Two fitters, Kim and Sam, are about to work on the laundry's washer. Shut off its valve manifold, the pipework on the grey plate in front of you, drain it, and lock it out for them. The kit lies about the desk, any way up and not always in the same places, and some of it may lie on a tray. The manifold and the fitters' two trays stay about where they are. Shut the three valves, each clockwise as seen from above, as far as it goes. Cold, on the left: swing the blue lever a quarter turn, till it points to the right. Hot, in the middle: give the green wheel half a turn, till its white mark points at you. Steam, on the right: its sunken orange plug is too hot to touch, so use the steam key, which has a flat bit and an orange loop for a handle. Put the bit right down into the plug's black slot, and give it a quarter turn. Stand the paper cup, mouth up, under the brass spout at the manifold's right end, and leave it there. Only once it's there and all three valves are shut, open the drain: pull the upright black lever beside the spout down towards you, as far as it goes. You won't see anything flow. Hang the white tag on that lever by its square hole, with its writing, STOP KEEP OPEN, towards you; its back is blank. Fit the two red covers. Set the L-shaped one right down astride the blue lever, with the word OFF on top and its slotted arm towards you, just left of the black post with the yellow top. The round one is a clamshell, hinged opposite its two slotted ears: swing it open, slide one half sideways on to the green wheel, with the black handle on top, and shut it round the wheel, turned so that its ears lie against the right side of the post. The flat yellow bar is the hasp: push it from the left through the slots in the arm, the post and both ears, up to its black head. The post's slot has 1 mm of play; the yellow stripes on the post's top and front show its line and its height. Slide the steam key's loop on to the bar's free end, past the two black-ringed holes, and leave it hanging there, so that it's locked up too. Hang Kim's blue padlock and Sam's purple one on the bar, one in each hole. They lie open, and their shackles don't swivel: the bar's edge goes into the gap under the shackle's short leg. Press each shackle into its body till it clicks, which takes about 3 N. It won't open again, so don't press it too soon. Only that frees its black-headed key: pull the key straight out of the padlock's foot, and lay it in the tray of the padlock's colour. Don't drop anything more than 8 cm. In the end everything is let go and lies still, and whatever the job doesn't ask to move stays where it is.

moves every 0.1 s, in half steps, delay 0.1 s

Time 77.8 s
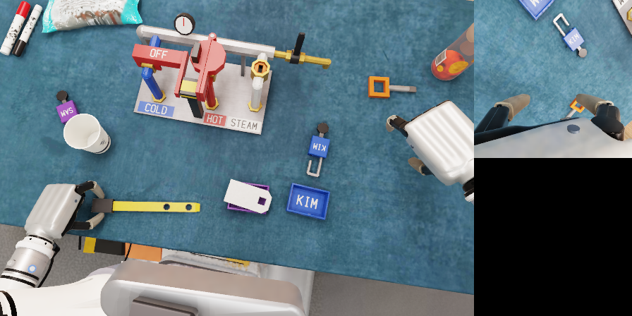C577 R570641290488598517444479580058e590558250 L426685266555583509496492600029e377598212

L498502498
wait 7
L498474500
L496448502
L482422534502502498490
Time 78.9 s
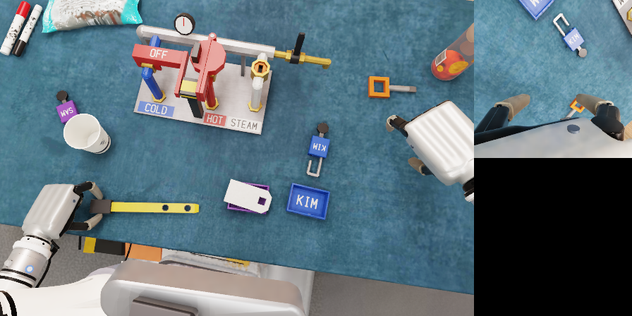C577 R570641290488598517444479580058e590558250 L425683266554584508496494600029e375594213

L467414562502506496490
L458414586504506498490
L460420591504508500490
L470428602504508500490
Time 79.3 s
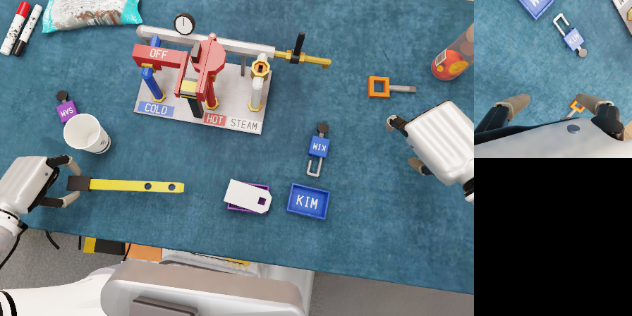C577 R570641290488598517444479580058e590558250 L418667278556583506498494600029e367579221

L475432610504508500490
L483440613502510498490
L485446616502510500490
L494456620504510500490
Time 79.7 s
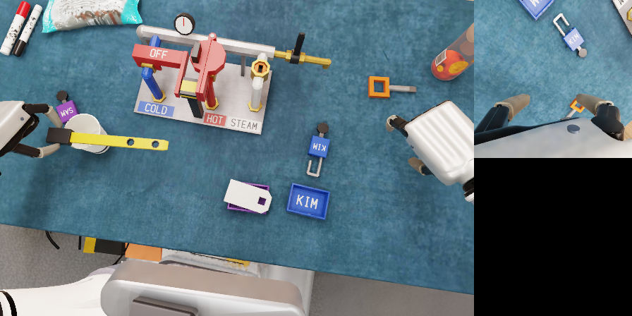C577 R570641290488598517444479580058e590558250 L412655300557582502503495600029e365565237

L500464623504510500490
L514482623504512500490
L526494622504512498490
L526500567502508498490
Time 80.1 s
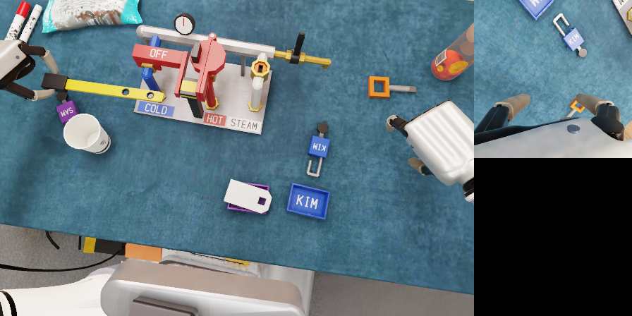C577 R570641290488598517444479580058e590558250 L411650325557582500509494599029e369560251

L520498518502506500490
L512500499
L512496501
L510496501
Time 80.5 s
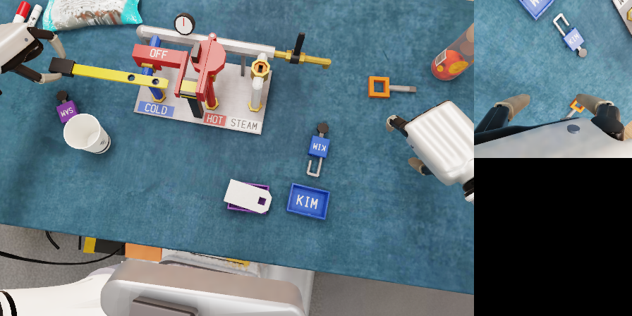C577 R570641290488598517444479580058e590558250 L413651330557582499511494599029e370561255

L510496499
L508498499
L506498499
hold
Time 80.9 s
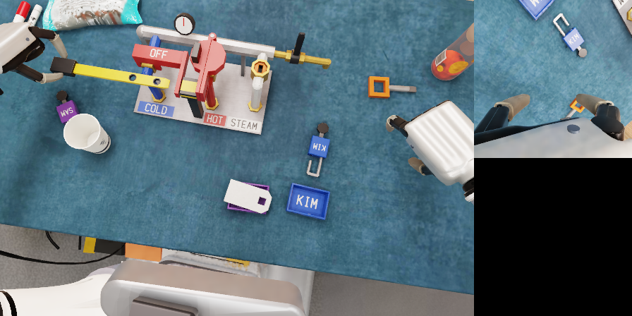C577 R570641290488598517444479580058e590558250 L414650330558582499512493599029e370561255

hold
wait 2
L508500499498500500490
L516500496496502500490
L518498498
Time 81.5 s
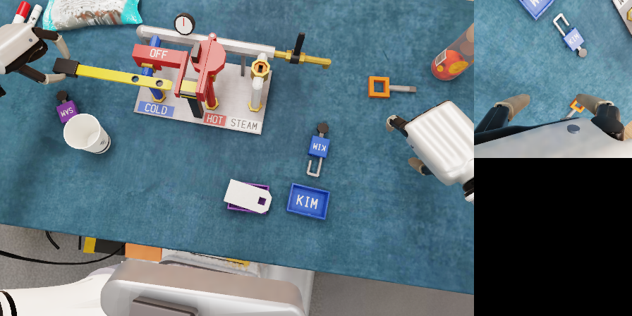C577 R570641290488598517444479580058e590558250 L415651330558582498513494599029e371561256

L518496500
L518498500
L516498500
L514498498
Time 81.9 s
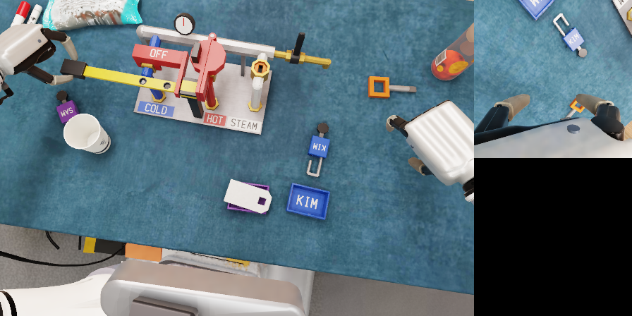C577 R570641290488598517444479580058e590558250 L419650329557582497513495599029e371561256

L514498498
L514500500
L516500500
L512498501
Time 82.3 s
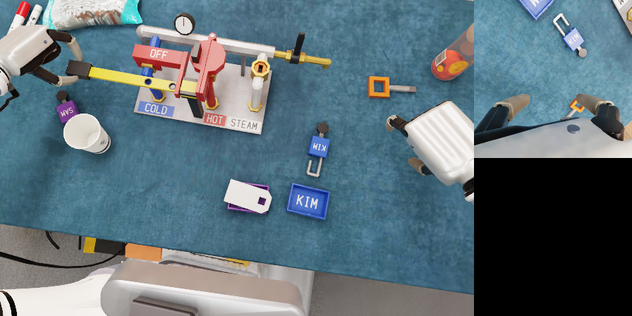C577 R570641290488598517444479580058e590558250 L422650329557582497513495599029e371561257

L506500499
hold
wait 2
L514500498
L524500495
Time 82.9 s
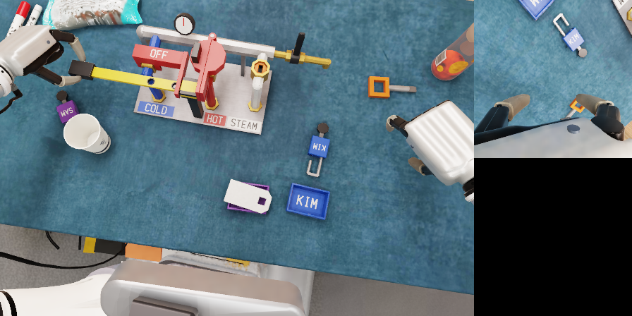C577 R570641290488598517444479580058e590558250 L423650329557582497513495599029e371562257

L528498495
L522498497
L520498500
L510500501
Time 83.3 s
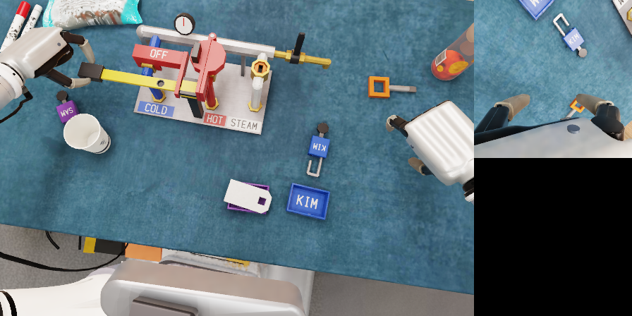C577 R570641290488598517444479580058e590558250 L428650327557582497513495599029e372562258

L508500499
L510498499
L514498498
L514500500
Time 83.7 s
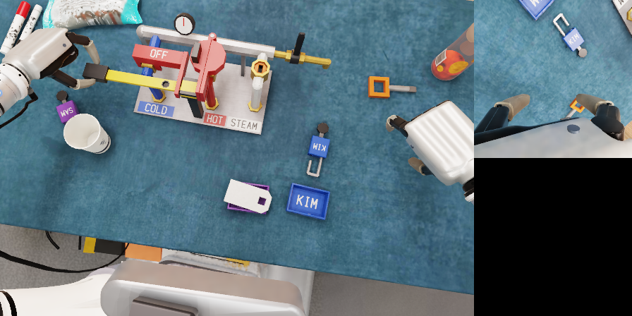C577 R570641290488598517444479580058e590558250 L430650327557582497513495599029e372563259

L510500499
hold
hold
hold
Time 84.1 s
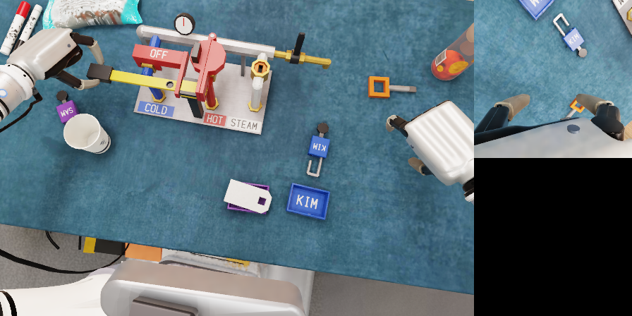C577 R570641290488598517444479580058e590558250 L432650327558582497513495599029e373564260

hold
L536500494
L573500487
L593500485
L587500486
L587500484
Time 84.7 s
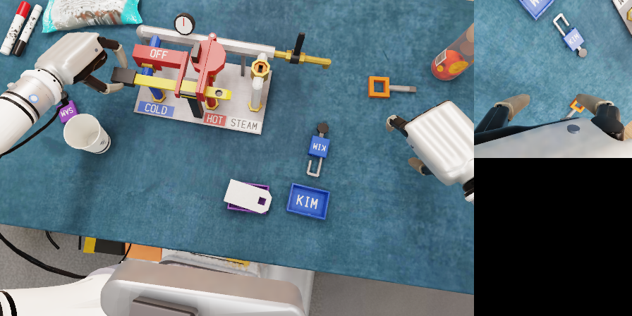C577 R570641290488598517444479580058e590558250 L446650325557582497514494599029e377568266

L587500486
L567500488
L543498493
L526498497
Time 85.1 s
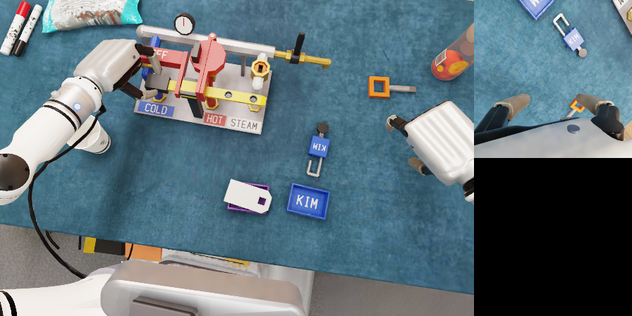C577 R570641290488598517444479580058e590558250 L461650322557582497513495599029e384576273

L522498497
L514498498
L506498501
hold
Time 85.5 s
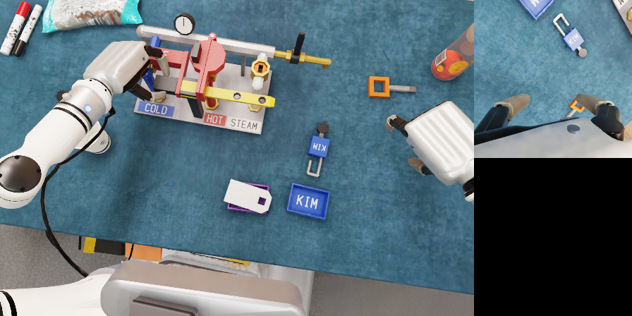C577 R570641290488598517444479580058e590558250 L464650321558582497513495599029e386578275

hold
L502498502500500500518
L502498502500500500518
L500500500500500500514
L498502500500500500505
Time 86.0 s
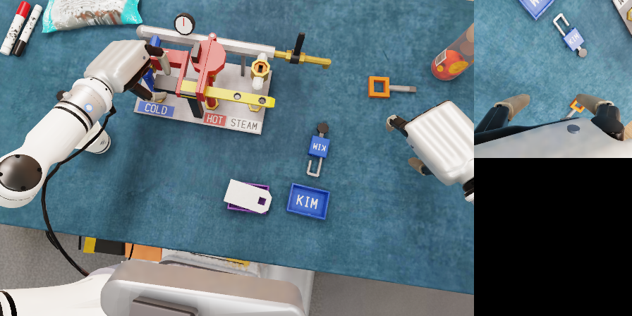C577 R570641290488598517444479580058e590558250 L464650322558582497513495599035e387578275

L500500500
L500500498
L498502498
L498502500
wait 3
R506530538497516492508 L486480500
R515560577494530485508 L472460501
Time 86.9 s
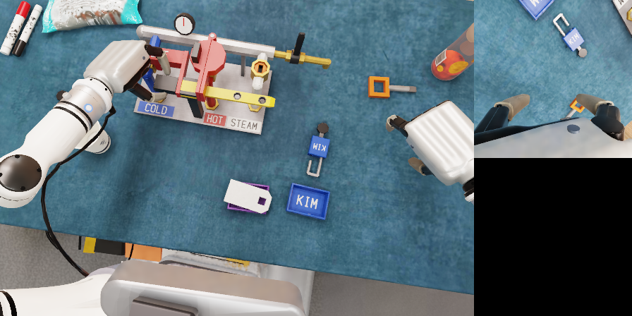C577 R570642292490598517446480581059e589559251 L464649321558581496513495599035e385576274

R512572589492536485506 L435462492512512513500
R514572589492538485500 L406474475521526524500
R512572587492538485500 L389490461526534533500
R512572589492538485500 L386494457530540537500
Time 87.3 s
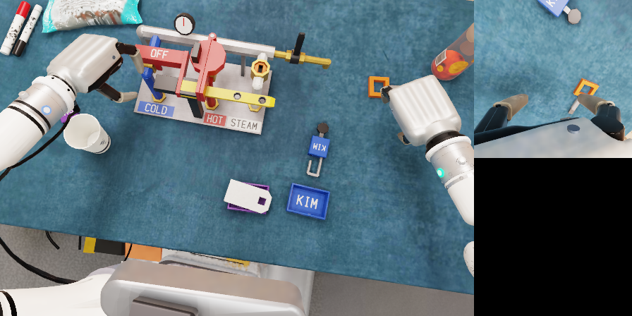C577 R574656310506599514466489593062e583564259 L450643318549587498526488596035e377564266

R512572589492538485500 L386496453528540537500
R515572591492538485500 L384496451531542539500
R512572589492538487500 L386494453531542539500
R512572589492538487500 L388494453531542539500
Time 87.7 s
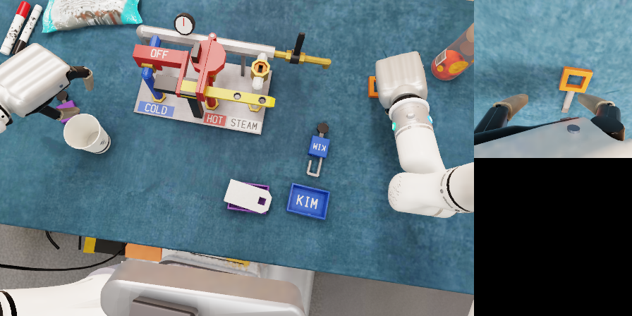C577 R578671329522597505492497600062e571574266 L426642309526596507556479580035e370553253

R504544552495522495500 L436494471519524522500
R493514513500506502500 L484498488505508505500
L504496500
hold
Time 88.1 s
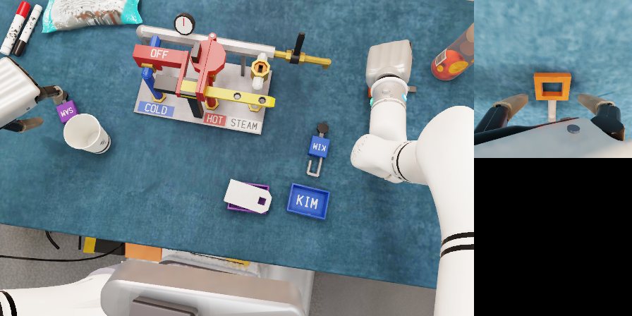C577 R579678338526596500504499600062e562583269 L415641304515598514569479569035e370549249

hold
hold
R506510499
R508520499
R506522497
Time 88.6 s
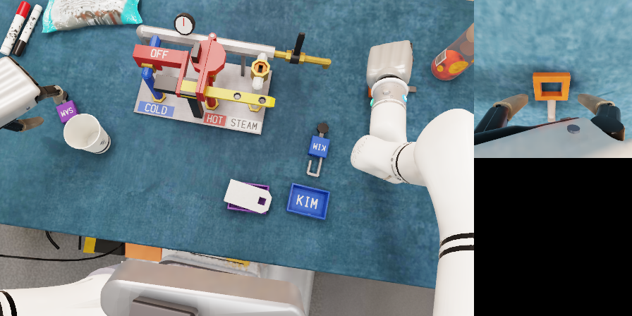C577 R580680338526596500505498600062e562584268 L415641304515598514569479569035e370549249

R504518498
R504516500
R502516498
R500510498
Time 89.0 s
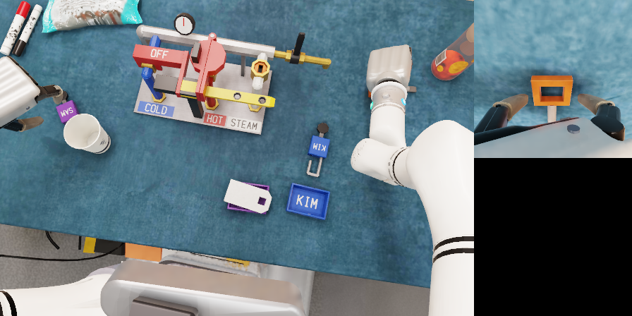C577 R581683338526596500505499600062e562588267 L415641304515598514569479569035e370549249

R502510498
R504512500
R502510498
R500504498
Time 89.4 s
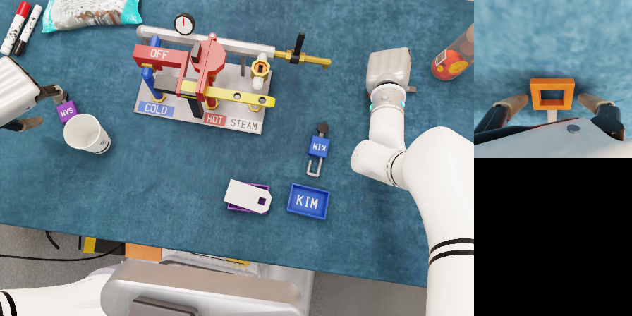C577 R581685338526596500505499600062e562590266 L415641304515598514569479569035e370549249

hold
hold
R500502500498500500460
R500502500498500500460
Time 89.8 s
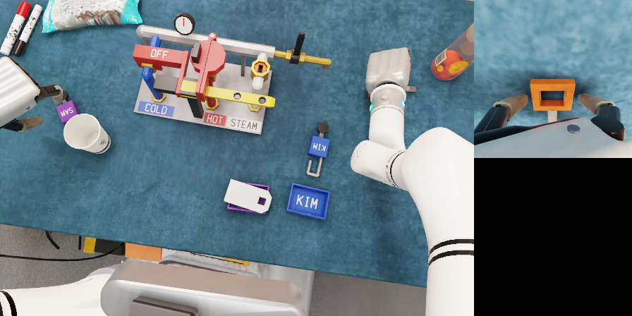C577 R581685338526596500505499600056e561590266 L415641304515598514569479569036e370549249

R500500500500500500460
R500500500500500500460
R500500500500500500460
hold
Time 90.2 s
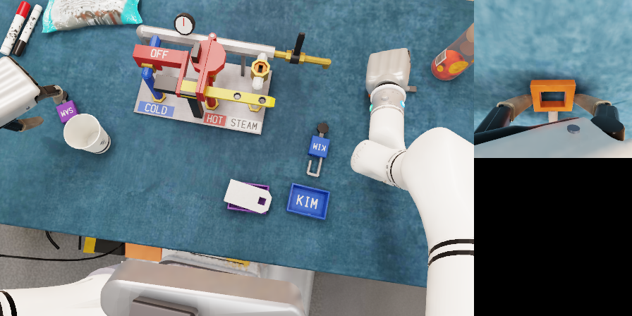C577 R581685338526596499505499600050e562589266 L415641304515598514569479569036e370549249

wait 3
R496472498
R494444499502498502490
R460424489519494524490
R426426470531488543490
R412430456528486549490
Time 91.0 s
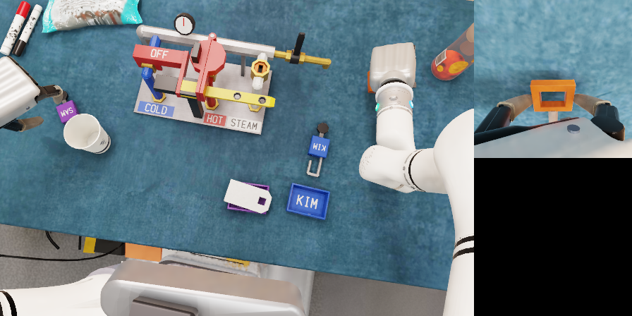C577 R575675335514599508502492600050e567580267 L415641304515598514569479569036e370549249

R414422458524488554490
R419416459515490557490
R422414457503492558490
R421410465497492561490
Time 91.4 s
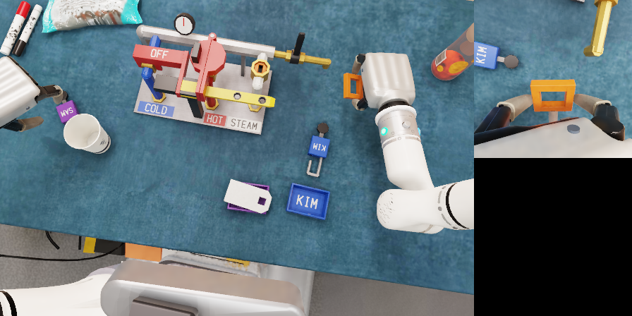C577 R557659325472594520501480598050e578573262 L415641304515598514569479569036e370549249

R420410469491492563490
R412422488491496561490
R404432507491502561490
R395444528491504563490
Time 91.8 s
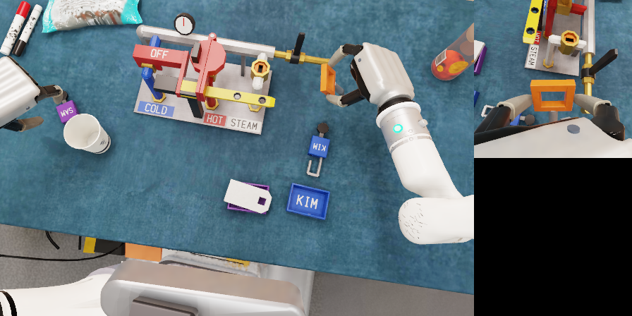C577 R539642321431571514507487599050e583563259 L415641304515598514569479569036e370549249

R395452547493508561490
R391462551495508559490
R391466553495508559490
R437482532498504532490
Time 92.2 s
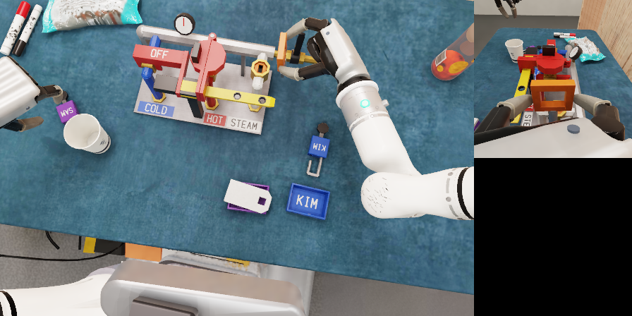C577 R517633330407534516516498599050e580567262 L415641304515598514569479569036e370549249

R481494508501500508490
hold
hold
hold
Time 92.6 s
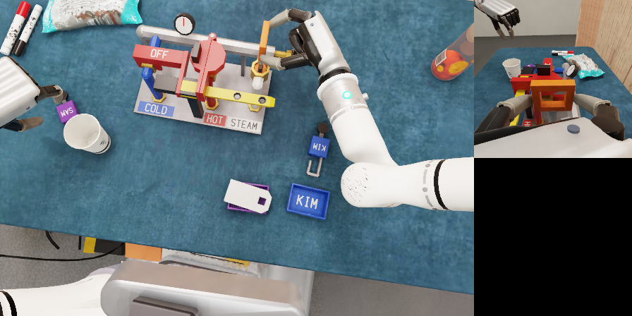C577 R512631332405526516517500599050e577571263 L415641304515598514569479569036e370549249

R500506502
R500514502
R500518500
R502518500
R500516500
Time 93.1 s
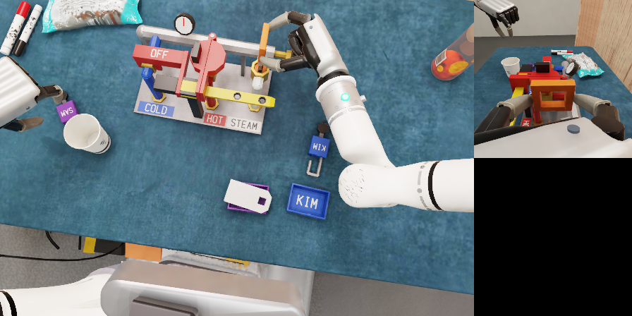C577 R512634333405526516517499599050e577574263 L415641304515598514569479569036e370549249

R500516498
R500512498
R502512500
R500514500
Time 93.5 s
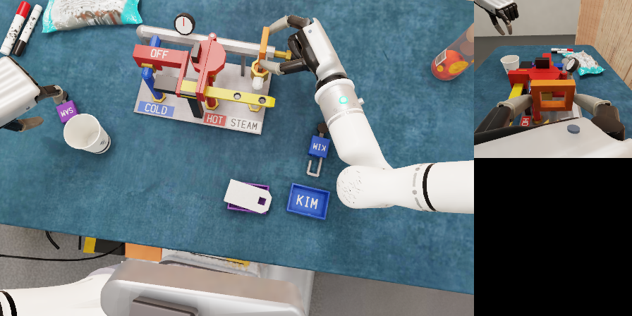C577 R512636333405526516517500599050e576576263 L415641304515598514569479569036e370549249

R500512500
R500506498
hold
hold
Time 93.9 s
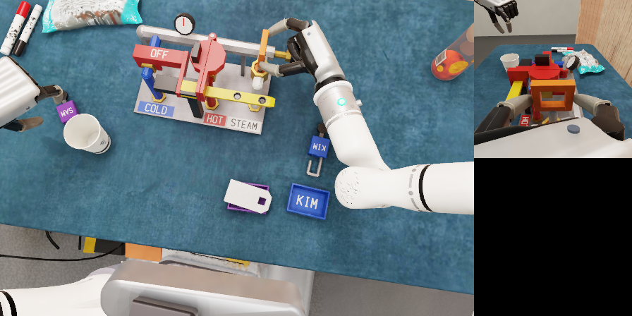C577 R512638333405526516517500599050e576577263 L415641304515598514569479569036e370549249

hold
R500502500500500500517
R500502500500500500517
R500500500500500500512
R500500500500500500505
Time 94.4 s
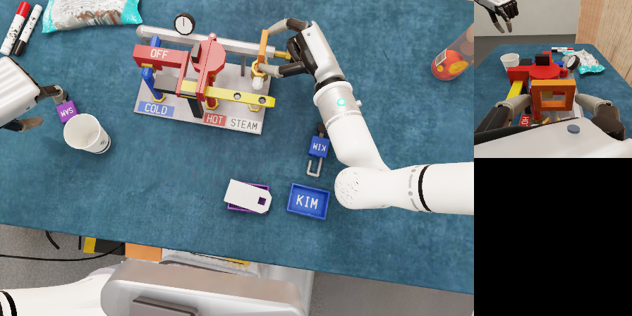C577 R512638332405526516517500599055e576577262 L415641304515598514569479569036e370549249

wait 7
R524494495
R545488493
R541478493516494480500
R521470491530484464500
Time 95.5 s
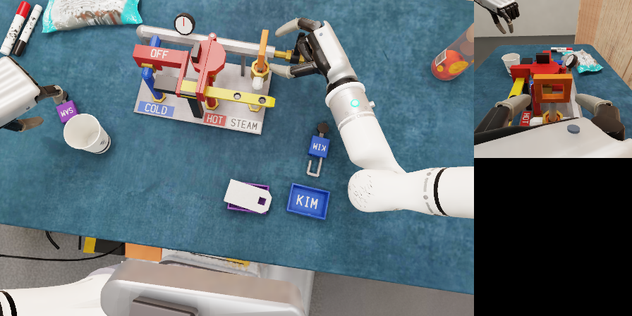C577 R517637332405528516516497599055e579575261 L415641304515598514569479569036e370549249

R505478495522488479500
R502492500507498495500
hold
hold
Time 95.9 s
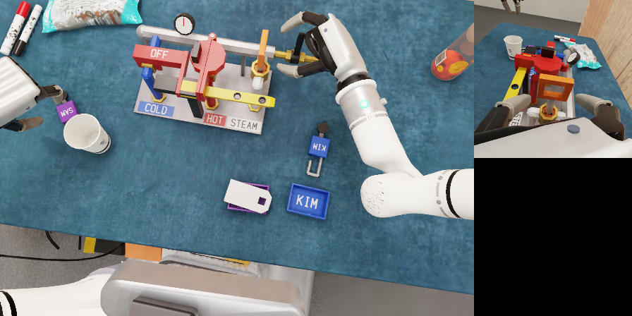C577 R519633331408538515509484598055e580573260 L415641304515598514569479569036e370549249

hold
hold
R498490498516490480476
R496478496534482460476
R494472499539478453489
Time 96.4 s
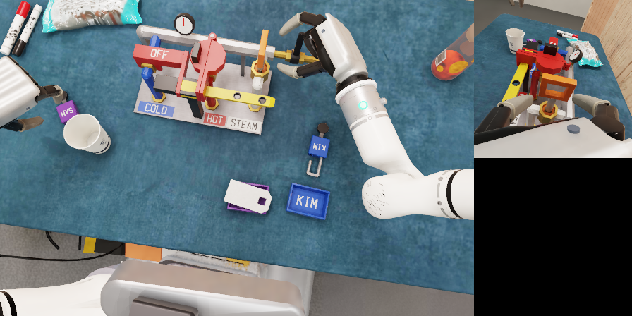C577 R518632330412546514503476597042e580572261 L415641304515598514569479569036e370549249

R492478501535476452500
R492486503530474448500
R493492505526474449500
R493494507524468449500
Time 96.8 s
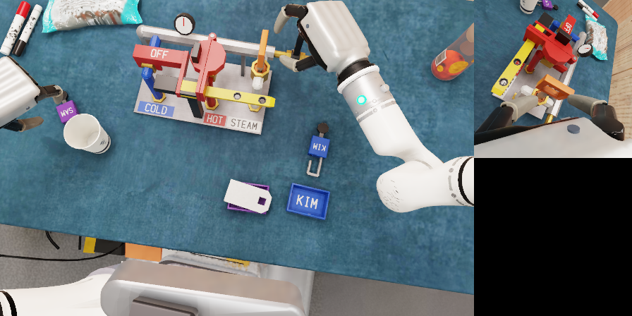C577 R517629330432572514473457586036e578566263 L415641304515598514569479569036e370549249

R491492509524464451500
R491488513525460453500
R491490511521456453500
R493492513523456453500
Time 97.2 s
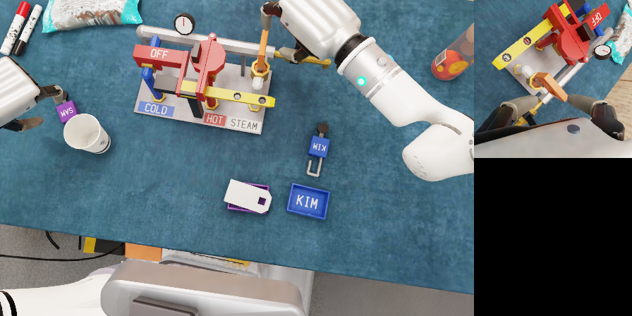C577 R514627332455589513438459567036e573557266 L415641304515598514569479569036e370549249

R493494513523458453500
R491500511520458451500
R491502511520460449500
R491504509520460449500
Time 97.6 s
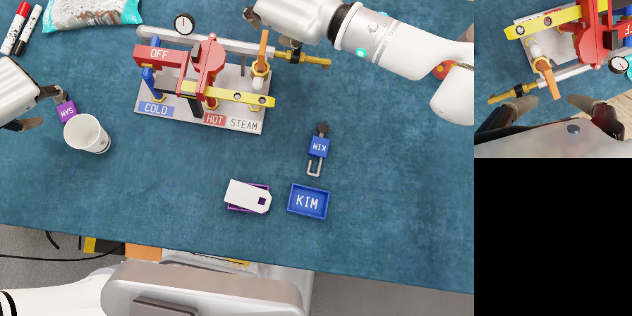C577 R512626334483597517410477538036e565550270 L415641304515598514569479569036e370549249

R491504509518460450500
R497502508511478471500
R502500504505494489500
R506504501
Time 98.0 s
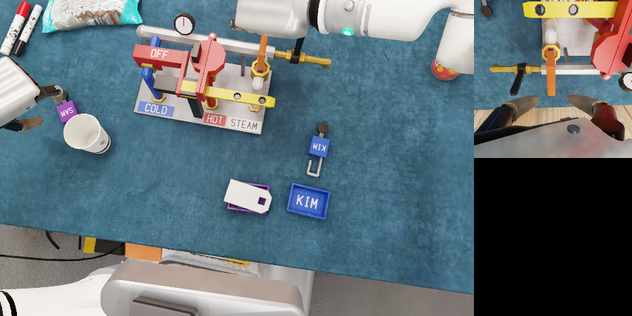C577 R510627335503597526401499516036e557544272 L415641304515598514569479569036e370549249

hold
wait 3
R501514506
R501530508
R503534506
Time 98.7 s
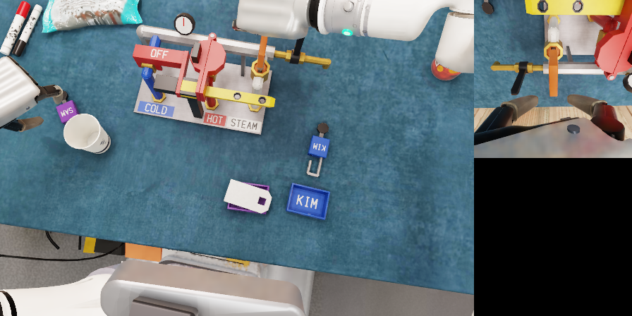C577 R510629336505596526401501516036e557546272 L415641304515598514569479569036e370549249

R501526506
R498518504
R496516502
R496508502
